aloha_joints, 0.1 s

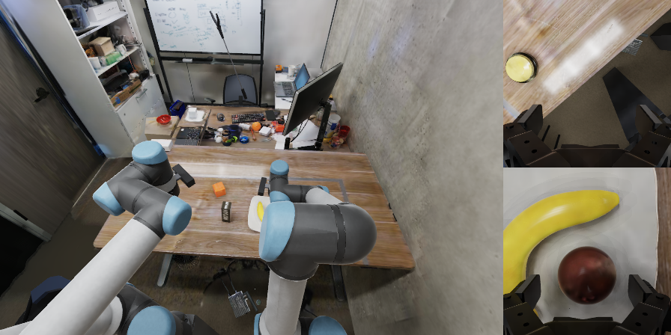R joints -180 -69 113 -133 -90 -81, 535 -123 60, 0 0 -100, 99 -17 0, 79. L joints -204 -116 115 -88 -90 19, 332 249 317, -1 1 -100, -68 -73 0, 85. Camera -49 -33 979, 68 3 -74, 5 -100 1
[-3.562, -2.025, 2.008, -1.543, -1.569, 0.325, 1.00, -3.150, -1.212, 1.970, -2.323, -1.572, -1.417, 0.93]

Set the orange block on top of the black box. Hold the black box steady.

[-3.562, -2.025, 2.008, -1.543, -1.569, 0.325, 1.00, -3.151, -1.258, 1.943, -2.251, -1.572, -1.419, 1.00]
